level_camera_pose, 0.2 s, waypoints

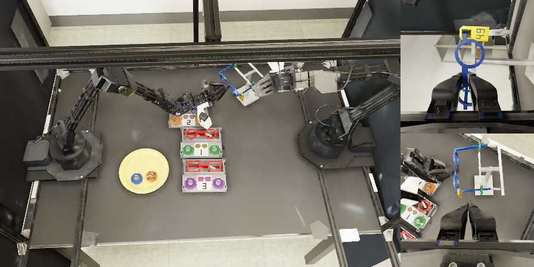R 204 927 758, -36 74 57, 85 0 53, 0. L 105 1032 835, 91 -21 35, 18 98 13, 7. Camera 1175, 0 86 52, 100 0 0
R551732440464574557585500553000 L526758459591479535518598513007

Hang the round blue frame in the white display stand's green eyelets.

R551731440 L529757460591478535518597513000
